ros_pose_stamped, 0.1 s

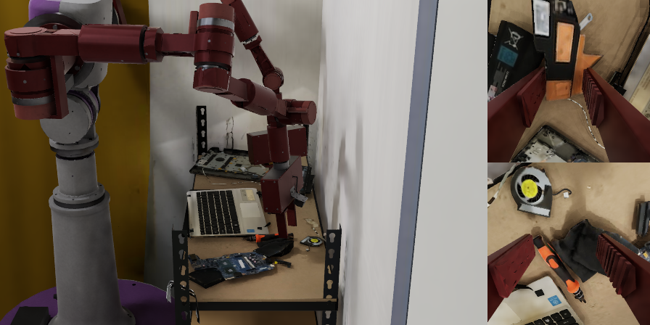R 528 -185 55, 12 -2 -99, -39 -92 -3, 57. L 525 117 36, 8 -11 -99, -94 -35 -4, 32. Camera 416 -1781 866, 0 93 -37, 100 0 0
right_pose: {position: {x: 0.5278, y: -0.1852, z: 0.0546}, orientation: {x: -0.978, y: 0.201, z: -0.059, w: 0.001}}
right_gripper: {position: 0.0569}
left_pose: {position: {x: 0.5250, y: 0.1167, z: 0.0359}, orientation: {x: 0.819, y: -0.569, z: 0.066, w: 0.023}}
left_gripper: {position: 0.0323}

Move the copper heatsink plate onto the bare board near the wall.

right_pose: {position: {x: 0.4744, y: -0.2156, z: 0.0655}, orientation: {x: -0.995, y: 0.098, z: -0.025, w: -0.004}}
right_gripper: {position: 0.0565}
left_pose: {position: {x: 0.5361, y: 0.0683, z: 0.0353}, orientation: {x: 0.881, y: -0.458, z: 0.115, w: 0.035}}
left_gripper: {position: 0.0278}
